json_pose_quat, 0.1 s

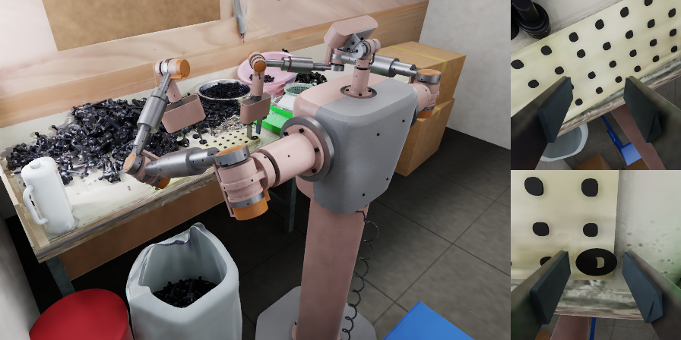R 512 -77 37, 9 2 -100, 11 -99 -1, 46. L 525 197 100, -2 -27 -96, -32 -91 26, 46. Camera -487 752 740, 63 -53 -56, -64 -77 0
{"right": {"position": [0.512, -0.077, 0.037], "rotation": [0.008, -0.997, -0.055, -0.047], "gripper": 0.046}, "left": {"position": [0.525, 0.197, 0.100], "rotation": [0.137, 0.977, -0.161, 0.014], "gripper": 0.046}}

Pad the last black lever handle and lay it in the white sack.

{"left": {"position": [0.587, 0.187, 0.115], "rotation": [0.115, 0.976, -0.162, 0.090]}}
